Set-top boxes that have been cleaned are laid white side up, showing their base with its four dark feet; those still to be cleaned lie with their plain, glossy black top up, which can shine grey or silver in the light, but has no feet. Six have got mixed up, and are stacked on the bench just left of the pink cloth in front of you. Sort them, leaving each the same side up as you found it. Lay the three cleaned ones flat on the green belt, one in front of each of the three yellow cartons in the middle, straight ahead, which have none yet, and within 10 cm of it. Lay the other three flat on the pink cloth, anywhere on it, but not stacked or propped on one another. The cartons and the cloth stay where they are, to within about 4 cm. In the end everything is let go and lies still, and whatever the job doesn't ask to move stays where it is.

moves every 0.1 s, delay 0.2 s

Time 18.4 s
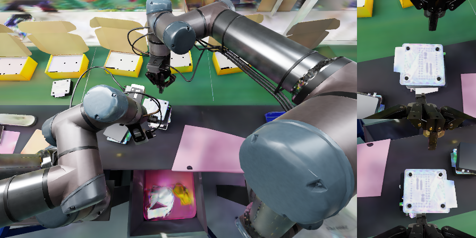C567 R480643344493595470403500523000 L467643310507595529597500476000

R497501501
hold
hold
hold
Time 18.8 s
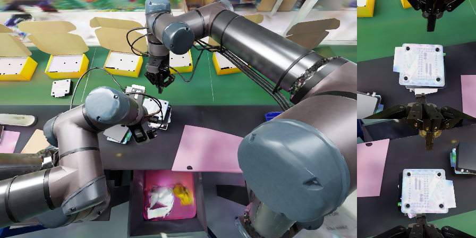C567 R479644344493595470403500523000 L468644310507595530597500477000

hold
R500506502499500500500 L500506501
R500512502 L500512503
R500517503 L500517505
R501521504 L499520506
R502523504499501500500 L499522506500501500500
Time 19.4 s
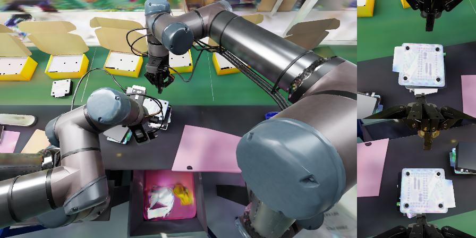C567 R479645344493595470403500523000 L468645311507595530597500477000

R502524504 L499523506
R502523504 L499521506
R501523502 L499522505
R501524501 L500522504
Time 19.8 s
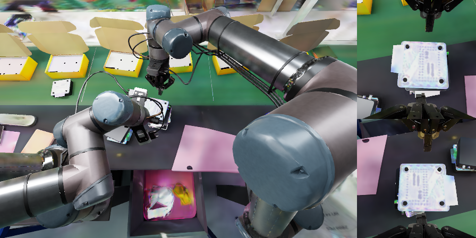C567 R479650345493595470403500523000 L468650312507595530597500477000

R501524500 L500523503
R501521499 L500520502
R502520499 L500519501
R502520499 L500519501
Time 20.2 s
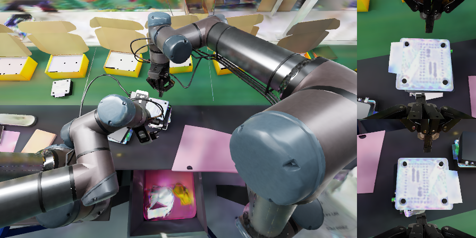C567 R478655346493595470403500524000 L468655313507595530597500476000

R501517498 L500516502
R501515497 L500513503
R500510495 L501509504
R500507493 L501505506
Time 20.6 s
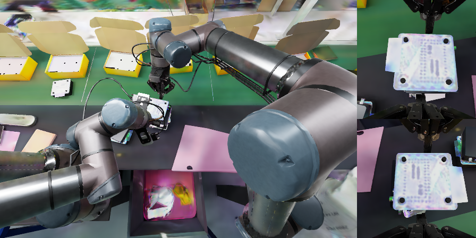C567 R479660345493595470403500524000 L468660313507595530597500476000

R499503492 L501502506
R499500492 L501499507
R499497493 L502497507
R499495493 L502495507
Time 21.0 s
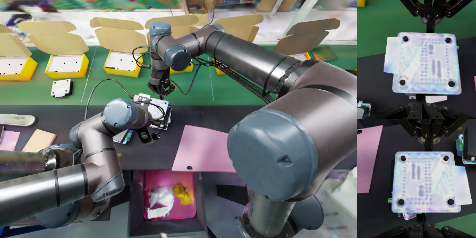C567 R478662344493595469403500524000 L468662314507595530597501476000

R499494493 L502495506
R499494493 L502494506
R499489493 L502489506
R499484493 L502483505
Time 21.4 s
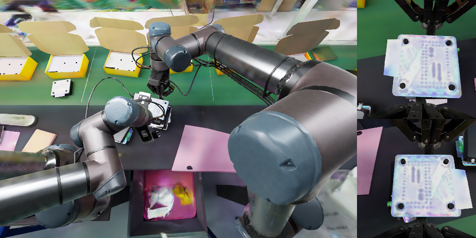C567 R478661343493595470403500524000 L468661316507595530597501476000

R499480493 L502478505
R499476493 L502473504
R498475493 L502470504
R498474493 L502469504
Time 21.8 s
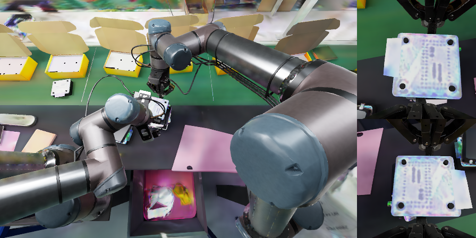C567 R478658343493595470403500524000 L468660316506596529597501476000

R498474493 L502469504
R498477493 L502472504
R498483493 L502478504
R498488493 L502483504
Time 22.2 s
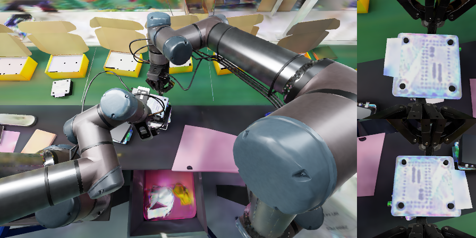C567 R478652343493595470403500524000 L468654316506596529597501476000

R498493493 L502488504
R498496493 L502491504
R498497493 L502492504
R498498493 L502493504
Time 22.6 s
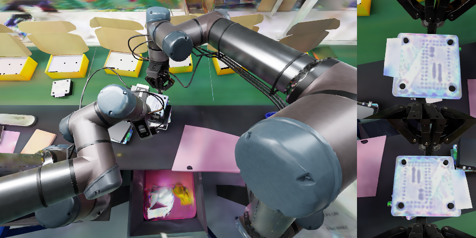C567 R478649343493595470403500524000 L468651316506596529597501476000

R498498493 L502493504
R498498493 L502494504
R498499493 L502494504
R498499493 L502494504
R498499493 L502494504
R498499493 L502494504
R498499493 L502494504
R498499493 L502494504
R500499499 L504494510
R502499505499501500500 L505494515501501498500
R504499510 L506494521
R506500515 L508494526
R505501513 L508496524
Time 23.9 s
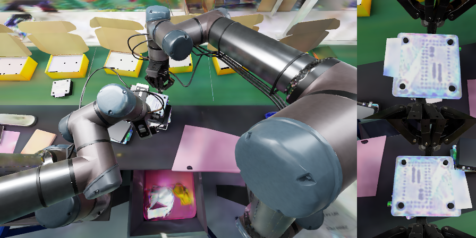C567 R478649344492595471403500524000 L468650316506596529597501476000

R505501514 L508496524
R505501514 L508496524501501499500
R506501515498501500500 L508495525
R506501517 L508495527
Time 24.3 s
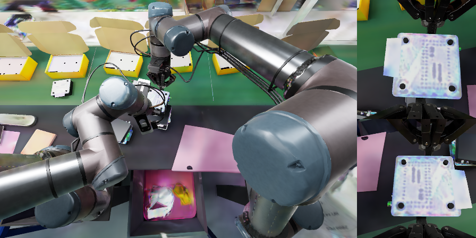C567 R480649349492595471403500525000 L470650321507596529597501475000

R505501514 L507496523
R506502514499502500500 L507497524502502499500
R506504514 L507499524502503499500
R507505515499503500500 L507500525502503499500
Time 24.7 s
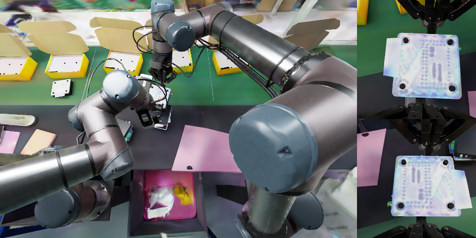C567 R481649353492595471403500526000 L471650326507596528597501474000

R508506516499504500500 L508501526501504499500
R508507517499504500500 L508501527501504499500
R508507517499504500500 L508501528501504499500
R508507517499504500500 L508501528501504499500
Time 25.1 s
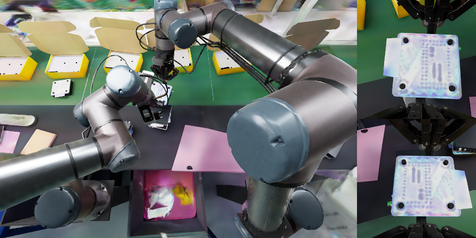C567 R483650358491595471404500528000 L472651331508596529596501472000

R508507517499504500500 L508501528501504499500
R506506513499503500500 L507500523501503499500
R507506513498504500500 L507501523501504498500
R507507512498505500500 L507502523501505498500
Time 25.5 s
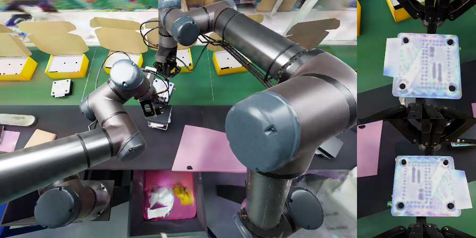C567 R485651363490595471405500532000 L473652336508596528595501468000

R508508513498506500500 L507503525501506498500
R509509513499507501500 L507504526501507499500
R509509514499508501500 L507504526501507499500
R509510514499508501500 L507504527502508499500
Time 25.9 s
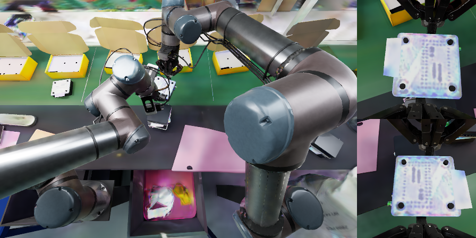C567 R487653367490595472406500535000 L474654341510596527594500465000

R510511514499508500500 L507505527502508499500
R510511514499508500500 L507505527501508499500
R508509511499506500500 L506503522501506499500
R508509510498507500500 L506503522501507499500
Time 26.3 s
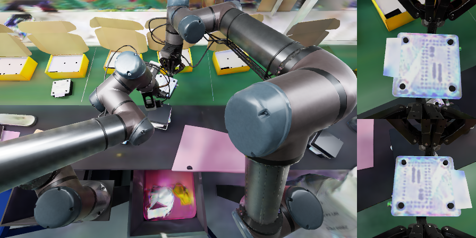C567 R490655372487595473409500541000 L475656346512596527591501459000

R508509509498508500500 L506503522501508499500
R509510510499510501500 L507504524501510499500
R510511511499511501500 L507505525501511499500
R511511511499511501500 L507505525501511498500
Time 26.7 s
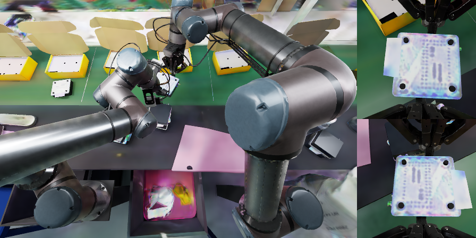C567 R492657375486595473412500547000 L476658351513596526588501453000

R510511510499511501500 L507505525501511498500
R511512509499512500500 L507505525501512498500
R511512508499513500500 L507506525501513499500
R512512508499514500500 L507506525502514499500
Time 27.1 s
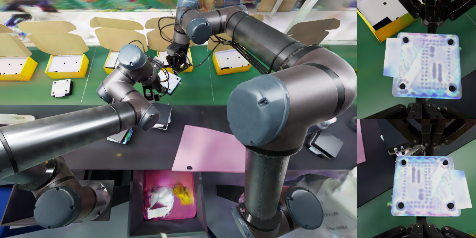C567 R495659379483595475416500555000 L477660356516596524584500445000

R512512507499515500500 L507506525502515499500
R510511506499513501500 L507505523502514499500
R510510505499514501500 L507505523501515498500
R510509504499515501500 L508506522501515498500
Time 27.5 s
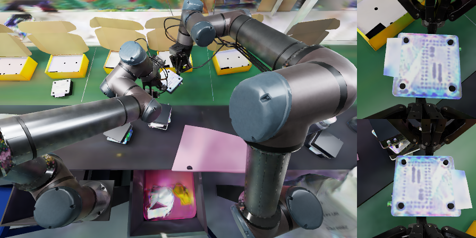C567 R499662382481595477423500564000 L478663361518596523577500436000

R511510503499516501500 L508506523501516498500
R511510503499516501500 L508506523501517498500
R510510502499517501500 L508507523501518499500
R510511501499518501500 L509508522501519499500
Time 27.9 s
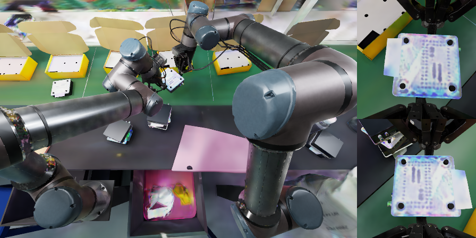C567 R502665384478595479432500573000 L479666366521596520569500427000

R510512500499519501500 L509509522501519499500
R508511499499517501500 L508508519501517499500
R508511498500517501500 L509508519501518498500
R508512497500518501500 L509509519501518498500
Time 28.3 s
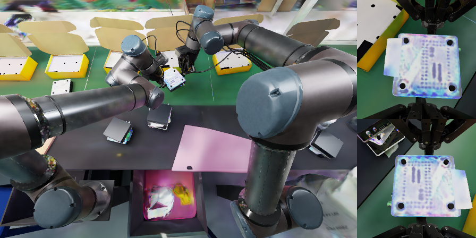C567 R505668385475595482443501582000 L480669371524596517557500418000

R508513497500519501500 L510510519500519498500
R506511497500517501500 L509509517500517499500
R506512496500517501500 L510510516500518499500
R505513495500517501500 L510511515500518499500
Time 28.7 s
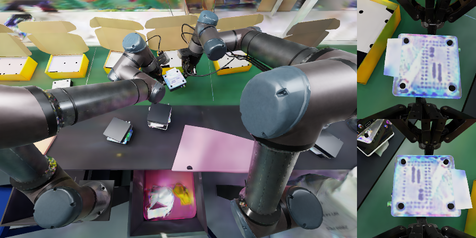C567 R508671385473595486457500590000 L481672375526596513544500410000

R505514495500518501500 L511512515501519498500
R504512495500516501500 L510511514501517498500
R504513495500516501500 L511512513501517498500
R503513494500516501500 L511512513500517498500
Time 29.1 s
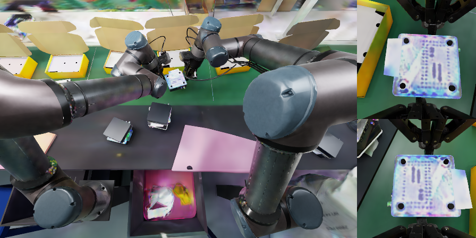C567 R510675385471595491470500595000 L482675379528596509531500405000

R502510495500512501500 L510509510500513499500
R501510499500508501500 L510508509500509499500
R501509502500505501500 L509508509500506499500
R501509505 L509508509500503499500
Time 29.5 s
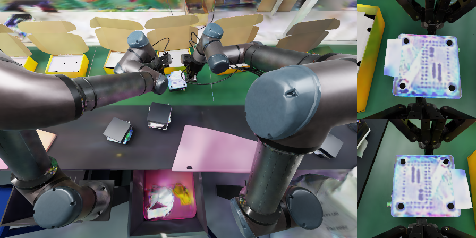C567 R512679384470595494483501598000 L483679382529596505518500402000

R501511506 L509509509
R502511506 L509508509
R501510507 L508507508
R501509507 L508506508
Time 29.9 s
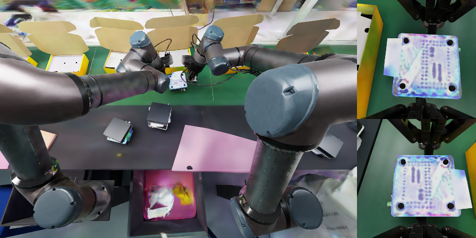C567 R513681385470595495486500599000 L484682384529596504515500401000

R501508506 L507505507
R501507505 L507504507
R501506505 L507504506
R500505504 L506503506
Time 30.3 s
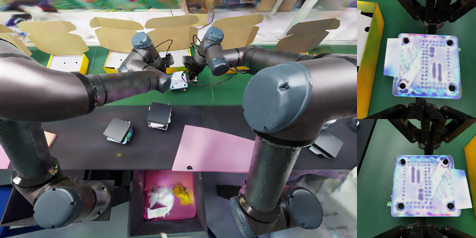C567 R513684387470595495486501599000 L485684385529596504515499401000

R500505504 L506503506
R500504504 L506502505
R500504503 L505502505
R499503503 L505501504
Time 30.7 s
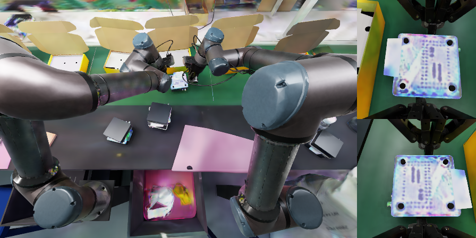C567 R514685388470595495486500599000 L485686386529596504515499401000

R499503502 L505501504
R499503502 L505500504
R499502502 L505500503
R499502502 L505500503
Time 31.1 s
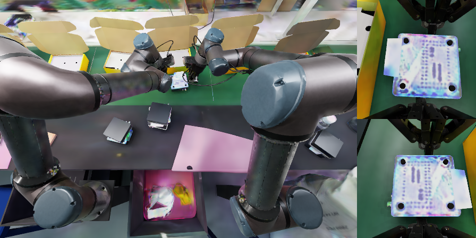C567 R514686389470595495486500599000 L486687387529596504515499401000

R499502502 L505500503
R500502502 L505500503
R500502502 L504500504
R500502502 L504500504
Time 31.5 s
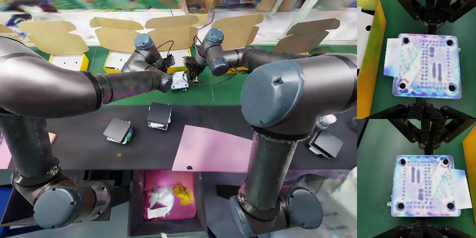C567 R515687389470595495486501599000 L486687388529596504515499401000

R499502502 L504500504
R499503502 L504500503
R499502501 L504500503
L504499502
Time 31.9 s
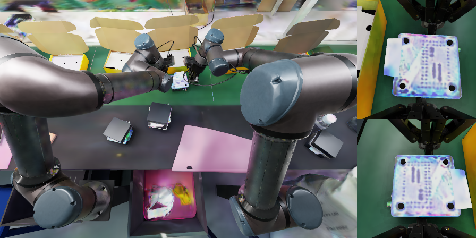C567 R515688390470595495486500599000 L486688388529596504515499401000

L504498502
L503498502
L503498501
L503498501
L503498501
L503498501
L503498501
L503498501
L503498501
L503498501
L503498501
R502499500 L499498500
R507499501 L495498500
R506494499 L494492498
R506488497 L492487496
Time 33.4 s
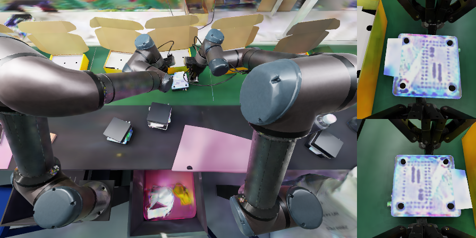C567 R515688390470595495486500599000 L486689389529596504515500401000

R505483495 L492480495
R503478494 L493475494
R502477493 L494473494
R502476493 L494472494
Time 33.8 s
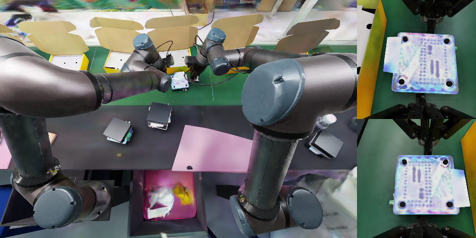C567 R516686390469595495486500599000 L485687388530595504515499401000

R502476493 L494472494
R501476493 L494472493
R501481494 L495477495
R499483490 L495480492500501499500
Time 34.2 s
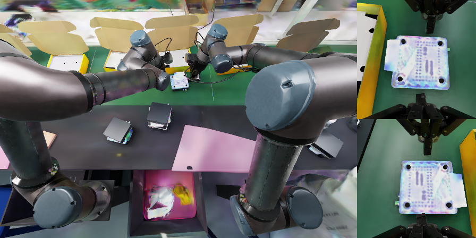C567 R516681388469595495486500599000 L484682386530595504515499401000

R497486486499501500500 L494483489
R495487482498502500500 L493484486499503499500
R494488480497503500500 L492485484498503499500
R493488479497503500500 L491485482498503499500
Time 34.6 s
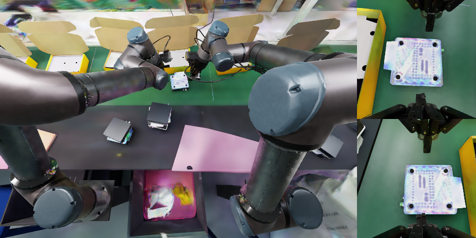C567 R516677386469595495486501599000 L483678384530595503514499401000

R493488478497503500500 L491485482498503499500
R493488478497503499500 L491485481498503499500
R493488477497503499500 L491484481498504499500
R494490482498503499500 L493487485498503499500
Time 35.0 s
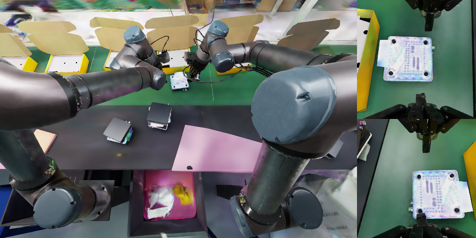C567 R514674382469595494489503599000 L481675380530595501512497401000

R495490481498503500500 L493487485498503499500
R494491481498503500500 L493488485498503499500
R494491479498503500500 L492487483498503500500
R493490478498503500500 L492487482498503500500
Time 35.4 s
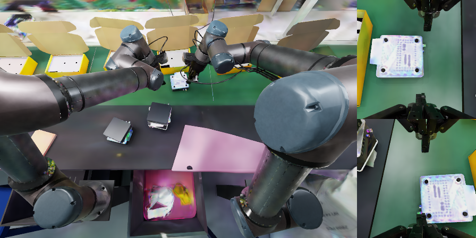C567 R513672377470595493491505599000 L479673376531595498509495401000

R493490477497503500500 L491487481498503500500
R492490477497503500500 L491487481498503499500
R492490477497503500500 L491487480498504499500
R492490477497504500500 L491487480498504499500
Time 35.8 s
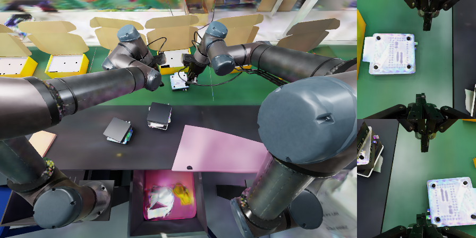C567 R511670372469595492494507600000 L477671371530595495507493400000

R494492481498503500500 L493489484499503499500
R494492480498503500500 L493489484499503500500
R494492480498503500500 L493489484498503500500
R493492479498503500500 L492489483498503500500
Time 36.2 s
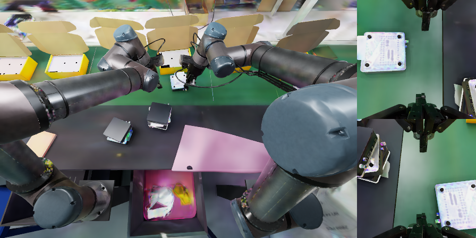C567 R509668367469595490496509600000 L475669367531595493504491400000

R493492478497503500500 L492488482498503499500
R493491477497503500500 L491488481498503499500
R493491476497503500500 L491488480498503499500
R492491476497504500500 L491488480498504500500
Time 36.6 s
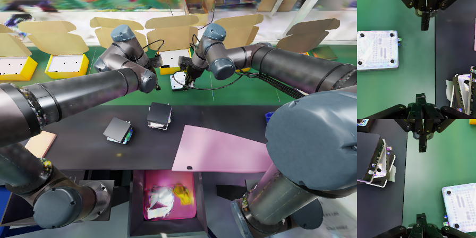C567 R507666363469594490499511599000 L473667363530595490501489401000

R492491476497504500500 L491488480498504500500
R494493480498503500500 L493490484498503500500
R494493480498503500500 L493490484498503500500
R494493480498503500500 L493490484498503499500
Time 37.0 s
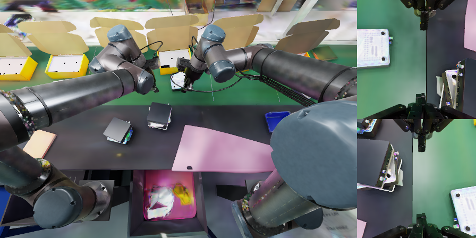C567 R506664358468594488502513599000 L471665358530595487499487401000

R493492479498503500500 L492489482498503499500
R493492478497503500500 L492489481498503499500
R493491477497503500500 L491488481498503500500
R493491477497503500500 L491488480498503500500
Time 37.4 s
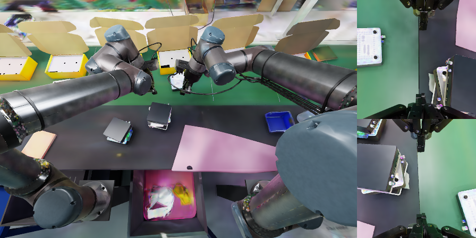C567 R504663353468594487504515599000 L470664354530594485496485401000

R493491476497503500500 L491488480498504500500
R492491476497504500500 L491489480498504500500
R494493480498503500500 L493490484498503499500
R494493480498503500500 L493491484498503499500
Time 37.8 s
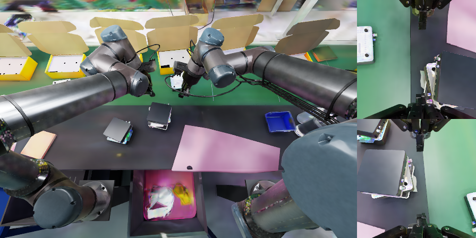C567 R502661348468594486507517598000 L467662349529594482494483402000

R494494480498503500500 L493491483498503500500
R493493479498503500500 L492490482498503500500
R493493477497503500500 L491490481498503500500
R493493477497503500500 L491490480498504500500
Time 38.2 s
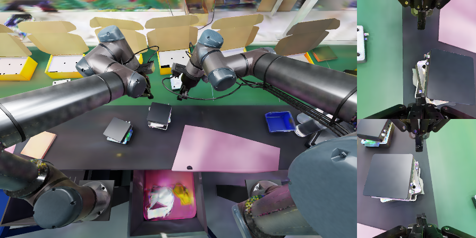C567 R500659343467593485509519598000 L466660345529594479491481402000

R493493477497503500500 L492490480498504500500
R493493478497503500500 L492490481498504500500
R493493479498503500500 L493491482498503500500
R494494480498503500500 L493491484498503500500
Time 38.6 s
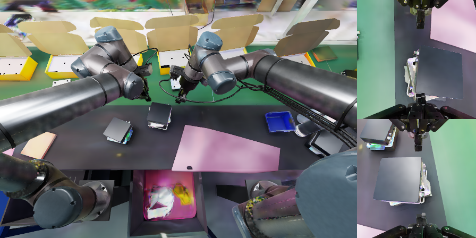C567 R499658338467593484512521597000 L464658340528593476488479403000

R496495484 L495492487
R496496486 L495493489
R497497487499502501500 L496494490499502499500
R497497487 L496494490
